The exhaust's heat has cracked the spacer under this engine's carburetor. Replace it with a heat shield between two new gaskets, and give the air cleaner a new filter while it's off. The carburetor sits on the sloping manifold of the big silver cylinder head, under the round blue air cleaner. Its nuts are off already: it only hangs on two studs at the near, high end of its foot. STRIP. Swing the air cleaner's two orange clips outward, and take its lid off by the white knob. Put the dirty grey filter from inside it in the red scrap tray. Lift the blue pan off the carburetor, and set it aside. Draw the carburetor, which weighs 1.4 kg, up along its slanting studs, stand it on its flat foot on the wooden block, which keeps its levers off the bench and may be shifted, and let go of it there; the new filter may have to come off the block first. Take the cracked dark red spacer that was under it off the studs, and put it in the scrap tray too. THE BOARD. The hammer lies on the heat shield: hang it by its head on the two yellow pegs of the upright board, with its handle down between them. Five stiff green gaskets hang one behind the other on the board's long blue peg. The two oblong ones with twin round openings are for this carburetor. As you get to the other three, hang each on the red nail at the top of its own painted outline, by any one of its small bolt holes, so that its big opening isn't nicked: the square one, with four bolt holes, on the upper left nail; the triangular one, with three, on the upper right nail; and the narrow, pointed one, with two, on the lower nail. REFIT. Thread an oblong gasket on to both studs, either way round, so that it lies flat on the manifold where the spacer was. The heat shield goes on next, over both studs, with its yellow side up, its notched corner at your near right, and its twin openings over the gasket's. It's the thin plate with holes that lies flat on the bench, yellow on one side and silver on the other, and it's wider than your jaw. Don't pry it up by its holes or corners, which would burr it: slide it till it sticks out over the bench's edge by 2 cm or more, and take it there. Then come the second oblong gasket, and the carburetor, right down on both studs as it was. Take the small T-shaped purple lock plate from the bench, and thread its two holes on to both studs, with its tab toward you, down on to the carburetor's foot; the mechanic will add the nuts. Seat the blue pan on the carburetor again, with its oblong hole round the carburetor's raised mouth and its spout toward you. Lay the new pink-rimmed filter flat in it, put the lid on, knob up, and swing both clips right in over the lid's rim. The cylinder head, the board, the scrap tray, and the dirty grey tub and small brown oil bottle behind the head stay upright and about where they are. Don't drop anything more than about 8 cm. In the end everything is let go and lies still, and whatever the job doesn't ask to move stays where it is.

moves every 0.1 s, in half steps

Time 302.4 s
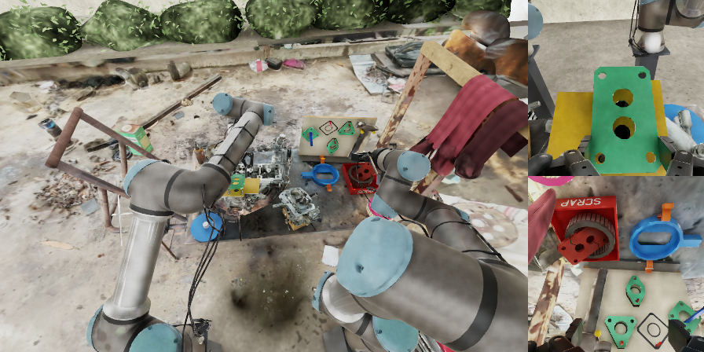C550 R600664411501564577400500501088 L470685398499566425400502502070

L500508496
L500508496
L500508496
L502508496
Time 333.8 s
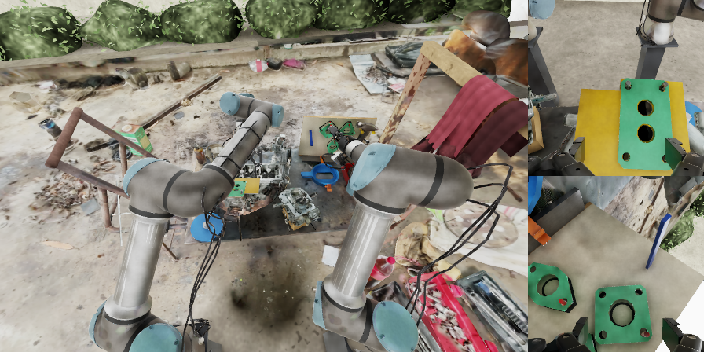C550 R579676459478532592435425511079 L479683398496575434400494499082

L557476467525492510500
L530488481514496505500
L515494491508498503500
L507496495
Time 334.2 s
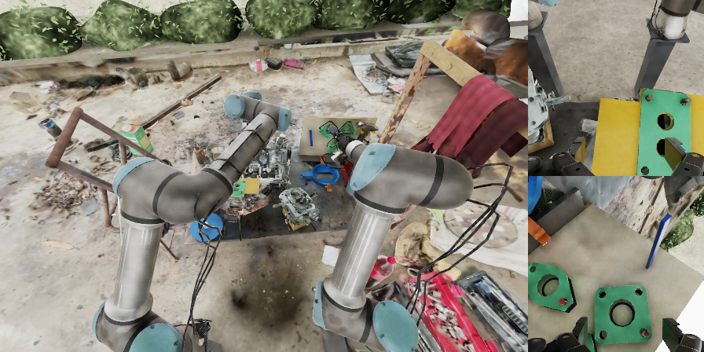C550 R579676459478532592435425511079 L484681395495580440400491496082

L504498498
hold
hold
L506502499502500502500
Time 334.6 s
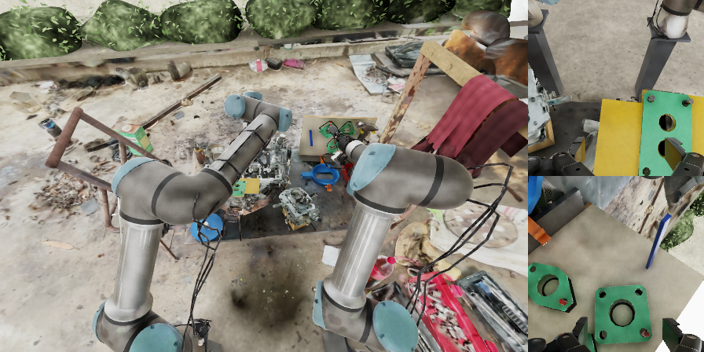C550 R579676459478532592435425511079 L485680394495581441400491496082

L524506496510498505500
L555512489519496512500
L590518481533490515500
L623522472546486519500
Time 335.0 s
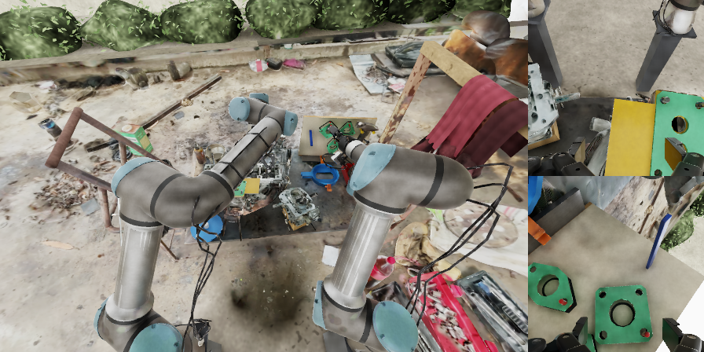C550 R579676459478532592435425511079 L491681393493584447401487493082

L651524458556480520500
L670522446565474516500
L679516433569468509500
L678510423568464501500
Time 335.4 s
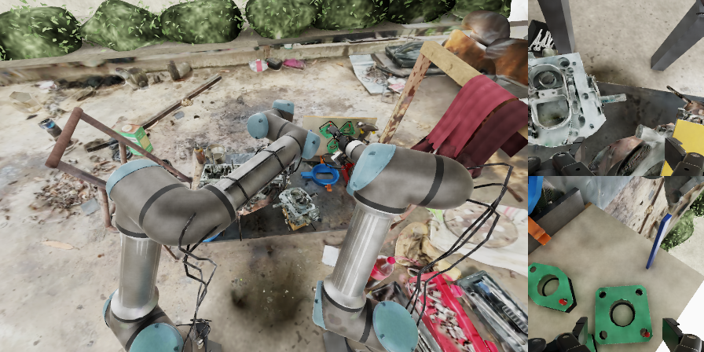C550 R579676459478532592435425511079 L510684388490595470403483480082

L667504416565462492500
L649498416557464487500
L622496423546468484500
L590494440533476487500
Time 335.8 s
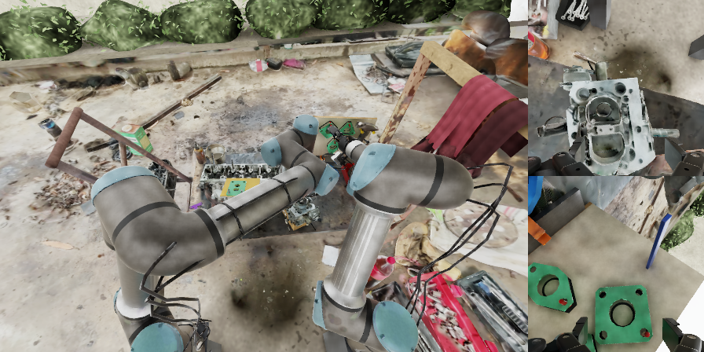C550 R579676459478532592435425511079 L529684378496600493407494463082

L558496459521484490500
L532498477513490493500
L515500489506496497500
L507500495
